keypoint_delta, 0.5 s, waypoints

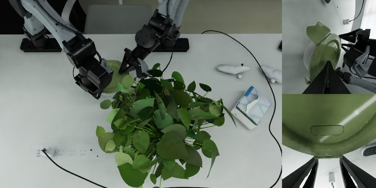R -189 758 395, -5 99 -10, 78 -3 -62, 53. L -74 736 483, -70 57 -44, -51 -82 -25, 0. Camera 834, 1 89 46, 100 -1 0

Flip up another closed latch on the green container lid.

R500494485462496507523506502 L492521492497493497496494496
